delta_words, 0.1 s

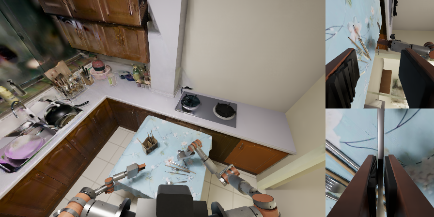R 189 1240 536, -10 98 14, 95 6 31, 6. L -166 1167 434, 87 21 45, 19 -98 10, 34. Camera 1318, 0 72 69, 100 0 0

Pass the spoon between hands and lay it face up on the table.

R left 17 up 10 near 9 tipnear 3 cw 19 tipleft 1 close 6 L tipaway 0 close 1
